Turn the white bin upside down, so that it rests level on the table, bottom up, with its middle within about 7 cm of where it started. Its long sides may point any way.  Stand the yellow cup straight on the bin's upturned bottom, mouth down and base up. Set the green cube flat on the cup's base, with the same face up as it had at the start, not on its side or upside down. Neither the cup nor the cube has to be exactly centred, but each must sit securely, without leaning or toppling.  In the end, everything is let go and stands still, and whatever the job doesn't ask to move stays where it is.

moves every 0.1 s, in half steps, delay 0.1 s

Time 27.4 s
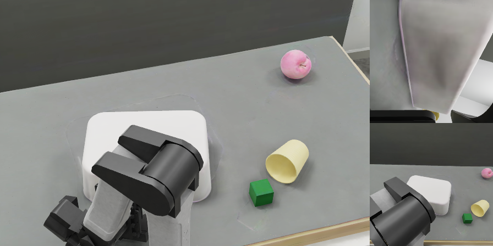C544 R486727428536539585495410543066

R444412502493508558500
R451388512496514555500
R465396530494526554500
R478412544492536556500
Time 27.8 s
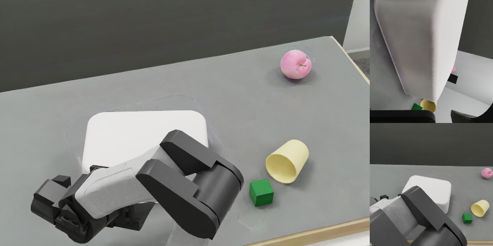C544 R484712426536549580506414550066

R495440552489540553500
R498458555487538550500
R504474557484536546500
R508480558484536546500
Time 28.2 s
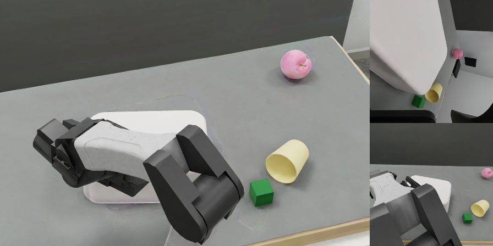C544 R488701433546560566532420550066

R513482561486536546500
R517484564491536545500
R521488565493534546500
R524492566495536544500
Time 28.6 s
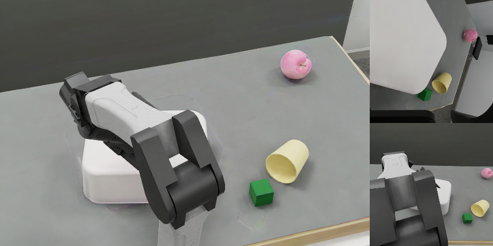C544 R495698440551572548554430547066

R531492566499536545500
R534494569501536546500
R539494566503536544505
R541496566505536545505
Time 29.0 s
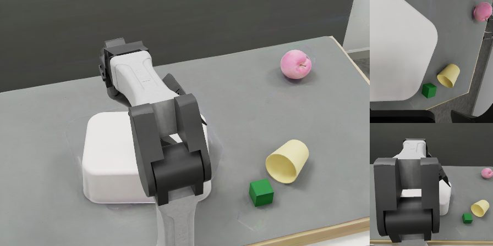C544 R505698447549582530574443536067

R544498563508538543500
R548498564510538542500
R553500561512538540500
R557500560514538541500
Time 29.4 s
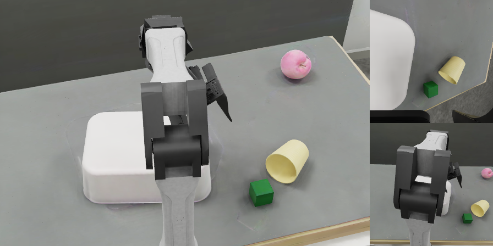C544 R516699452542590515588456518071

R560502556517540539500
R562504557517540537500
R563506553520540536500
R563508551522540536500
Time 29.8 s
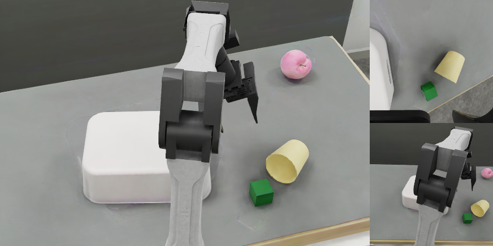C544 R529700456530595505595470496071

R565510545522542535500
R567510544523542533500
R566514541525542531500
R566516540528542530500
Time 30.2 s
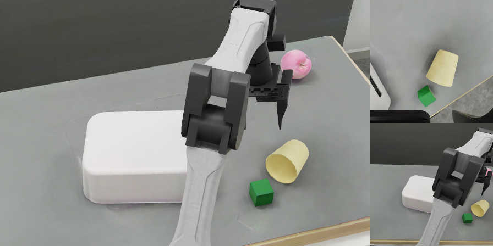C544 R542703458517599501595484472071

R563520537530540528500
R555520537529538524500
R536512536526528519500
R524514537523520516500
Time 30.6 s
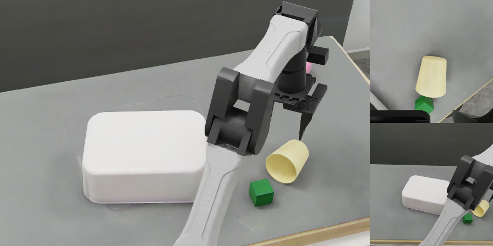C544 R552708458507600503587496451071

R518514535521514514500
R519516532520512511500
R523514531518512509500
R521508532517510504500
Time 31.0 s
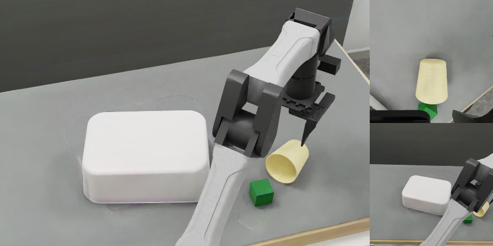C544 R554711458501600505583502444071

R517510531516506504500
R514510533518504502500
R514512533518502501500
R513516528516502502500
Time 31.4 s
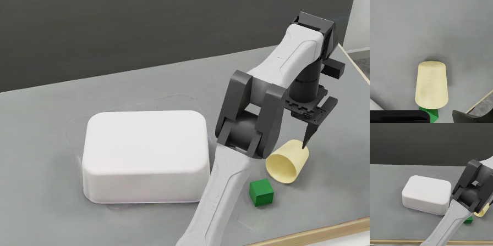C544 R555714459500600506581504442071

R511510521514502502500
R513502524514502502500
R511496523514502502500
R513492524516502500500
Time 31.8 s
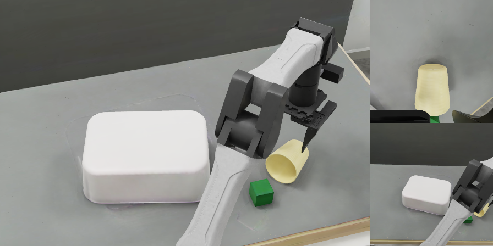C544 R555717459499600505581504442071

R513492524516502500500
R511492523516502500500
R513492524516502500500
R513490524516502500500
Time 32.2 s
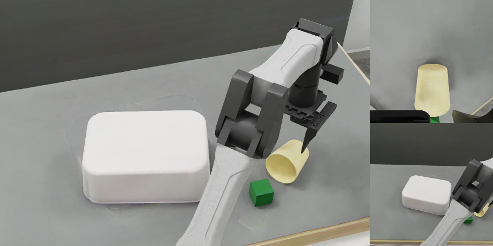C544 R555717459499600505581504442071

R513488524516502500500
R513488524516502500500
R513488524516502500500
R513488524516502500500
R513488524516502500500
R511488521515502500500
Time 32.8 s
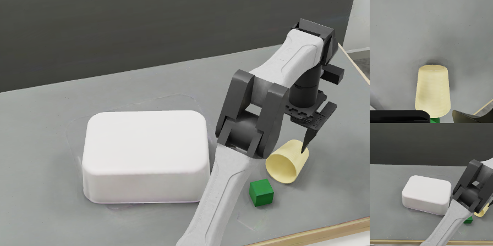C544 R555717460499600506581505441071

R508488517511500499500
R505486514509500498500
R505486512507500498500
R505488512507500498500
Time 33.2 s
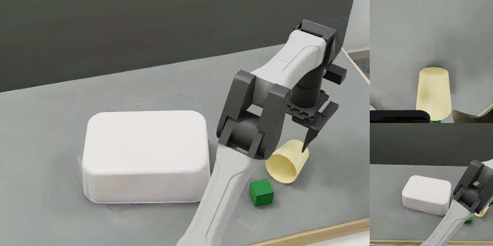C544 R556717460497600509580507441071

R507488512507500496500
R507488512507500496500
R508488510507500496500
R506488510505500497500
R504488507
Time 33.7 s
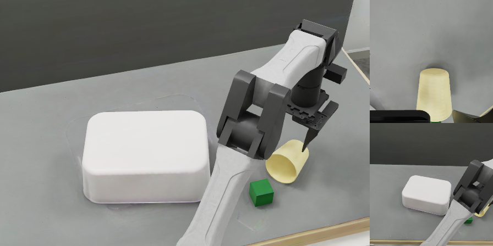C544 R556717461498599510580508441071

R504486507
R504488507
R504488507
R504488507
R504488507
R504488507
R504488507
R501492504
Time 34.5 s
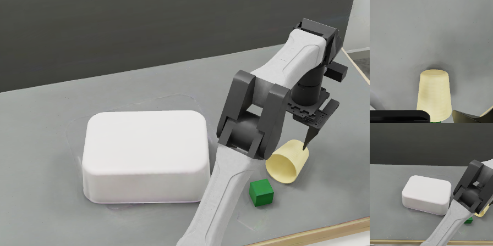C544 R556717462499599511580508441071

hold
hold
hold
R508516510
R517532523502498499500
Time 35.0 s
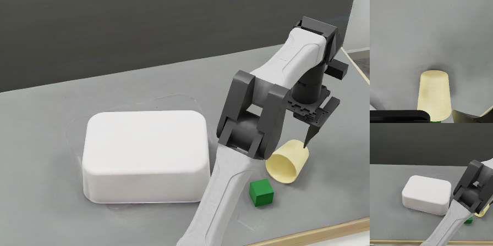C544 R557716462499599512581508441071

R518556525500498500500
R517576523
R511572513493498504500
R507564506492498506500
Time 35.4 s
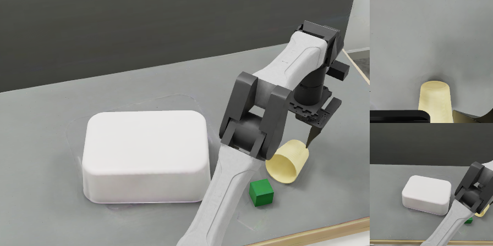C544 R559721466500599514581508441071

R505554505493498504500
R506546508
R507538506
R505536503498498501500
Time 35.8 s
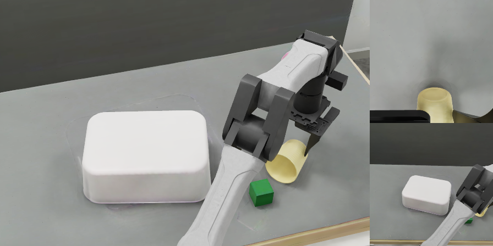C544 R559727466498599511580508441071

R502538500495498505500
R499544498493498504500
R500546498493498504500
R499542498493498504500
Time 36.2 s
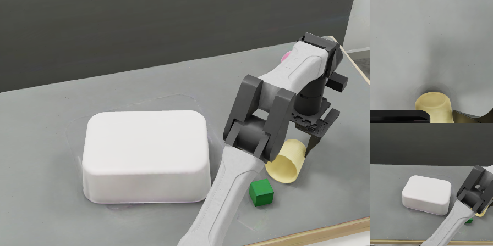C544 R560729467498599511580508441071

R500540498493498504500
R500536498495498503500
R500528500
R500522498
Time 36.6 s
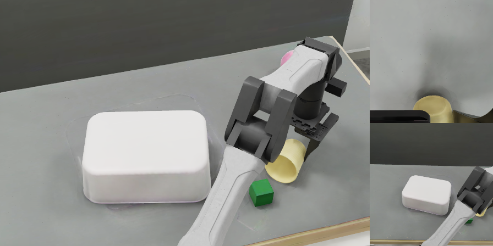C544 R560732467497600510580508441071

R499522496
R499522496
R499522496
R499522496
R499520496
R499520496
R499522496
R499520496
R499520496
R499520496
R499520496
R499522496
R499522496
R500522492
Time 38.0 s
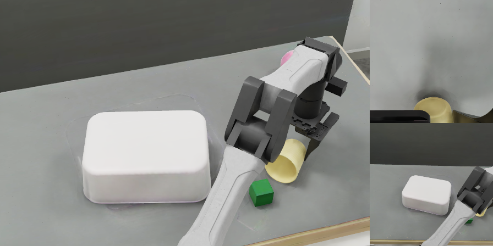C544 R560732468498599510580508441071

R498522491495498503500
R498522491495498503500
R497522489493498504500
R497522489493498504500
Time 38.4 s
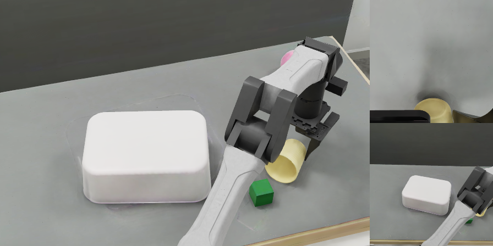C544 R561732468498599511580508441071

R496522491495498503500
R498516491
R496514491
R498512491
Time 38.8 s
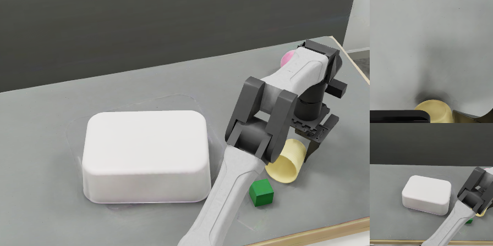C544 R560734468497599510580508441071

R498512491
R498510491
R498510491
R498510491
R498510493
R498510491
R498510493
R498510493
R498510491
R498510491495498503474
R498510493495498503474
R498510493498498501486
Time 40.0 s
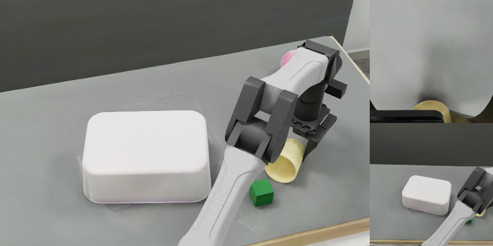C544 R560734468497599510580508441059

R500510494498498501488
R498510493496498501488
R498510493496498501488
R500484494498498500490
R500460492500498498490
R496416499507496496490
R496380507513494491490
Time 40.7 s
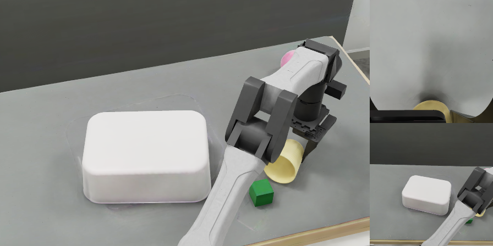C544 R559732466496600507580508441058

R481362524530488481490
R464364534542482473490
R439376528544478474490
R418390522541474475490
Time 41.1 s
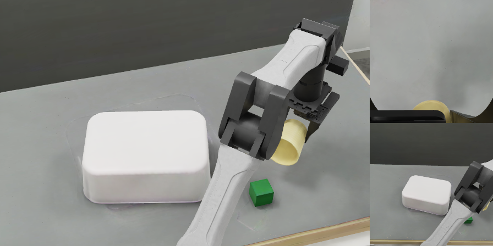C544 R558716469504598521582509444058

R413412519538472479490
R413428511536474480490
R414438507535476482490
R411440502537476483490
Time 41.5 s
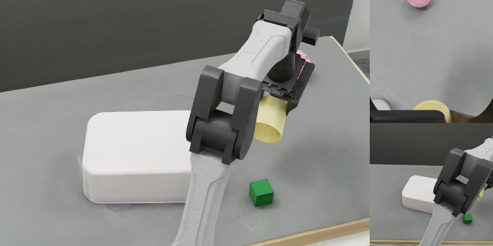C544 R546704474512588545590509457058

R435452498526482488490
R434454493526482488490
R428456500533482486490
R442468492523486489490
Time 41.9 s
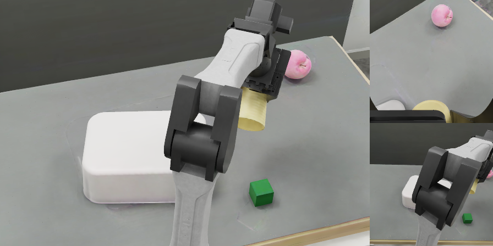C544 R536698476514578562594509468058

R432460491525484490490
R427456496534484488490
R443468488525488492490
R434466485527486492490
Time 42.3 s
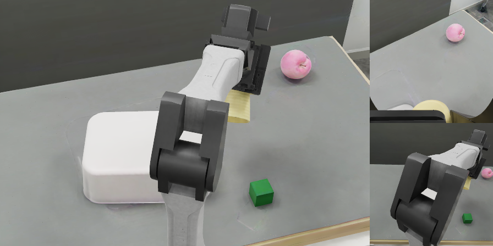C544 R525694477511566574597509478058

R428464490535484490490
R420464482539484491490
R408464479541482492490
R415466476541484494490
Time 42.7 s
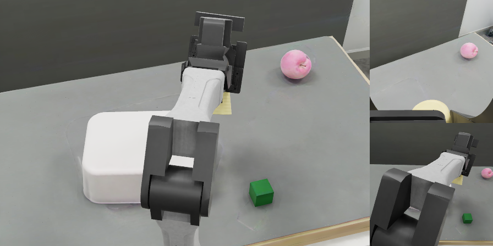C544 R514689478505548588599507490058

R420474474541484494490
R423480470538486495490
R426484467538486497490
R428488465539486500490
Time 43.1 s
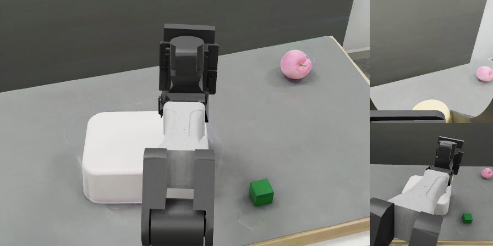C544 R500683476496523597600505503058

R432490466539484500490
R437498465537484501490
R439504464537484501490
R443514465536484503490
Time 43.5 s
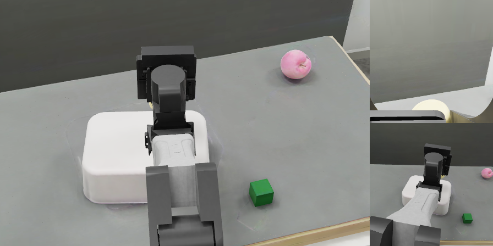C544 R488680473485496599599504515058

R449522466532486502490
R466534479515492500490
R477554486502494499490
R483544487506494500490
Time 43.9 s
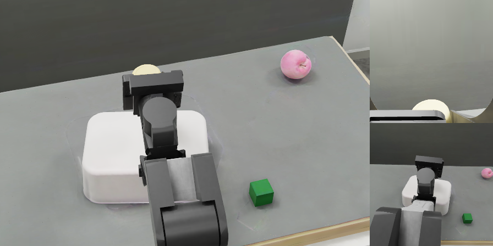C544 R480680470478475594597502523058

R483540487509494498490
R482544489
R484540490499496498490
R488530491
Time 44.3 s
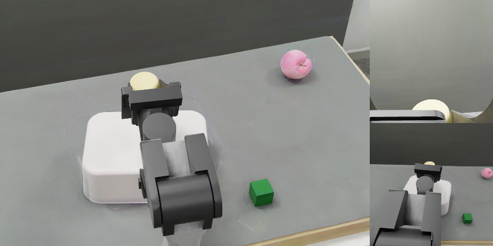C544 R479685469477469592597502525058

R492528492
R494530492
R492526490
R492522490
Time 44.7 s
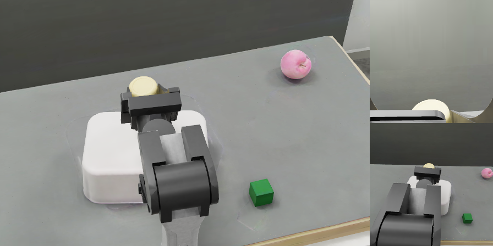C544 R479688469477469592597502525058

R494516490
R494510492
R496508493
R496508491
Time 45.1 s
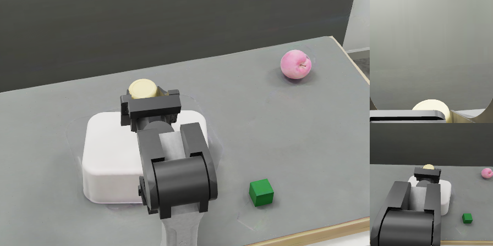C544 R478689469476469592597502526058

R496508493
R496508493
R496508493
R494508490
R496508491
R496506493
R497504495
R497504495
R497504495
R497504495
R497504495
R497504495
R497504495
R497504495
R497504495
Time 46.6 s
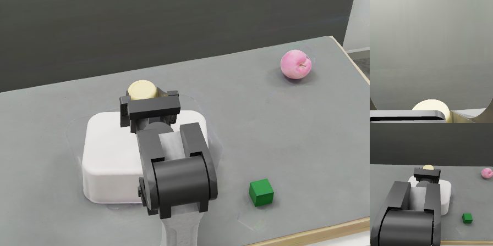C544 R478689468476470592597502526058

R499504496
hold
hold
hold
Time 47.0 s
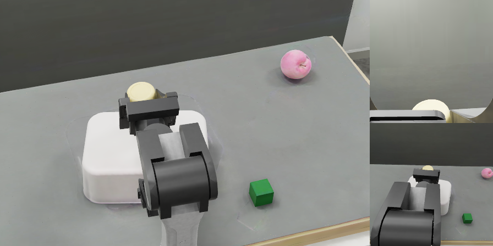C544 R478690468475470592596501526058

hold
R500504500498500500490
R500510500
R498520500494500499490
R498530501490500498490
R498532501490500498490
R500534502490500498490
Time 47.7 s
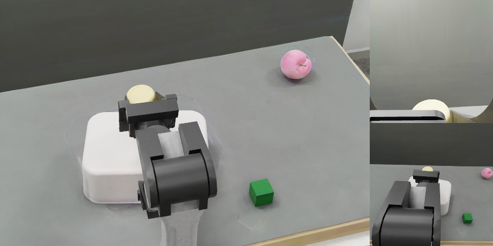C544 R477692468475472593596501527058

R500528502492500498490
R500522502492500498490
R500516502494500499490
R500518502494500499490
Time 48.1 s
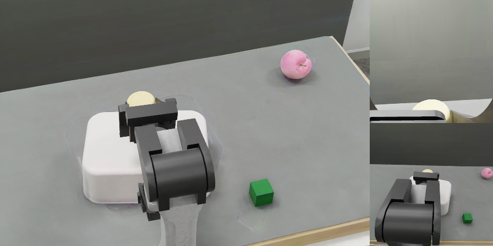C544 R477696468474476594596501527058

R500520502492500498490
R500522500492500500490
R500520500492500500490
R500516502494500499490
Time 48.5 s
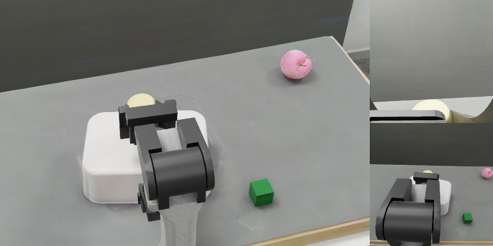C544 R477698468474478594596501527058

R500514502
R500510502
R500508500
R500506500
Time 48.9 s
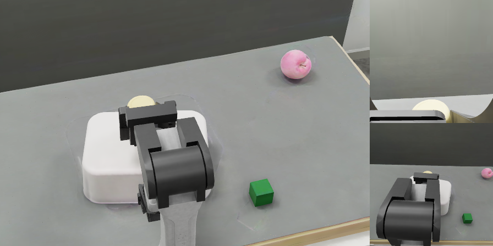C544 R477699468474480594596501527058

R500506500
R500506502
R500506502
R500506502
R500506502
R500506502
R500504500
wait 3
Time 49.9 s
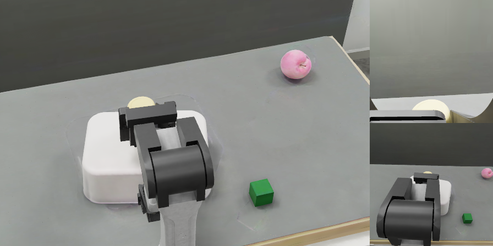C544 R477700468474480595596501527058

hold
R500500500498500500517
R500500500500500500517
R500498500500500500514
R500492500
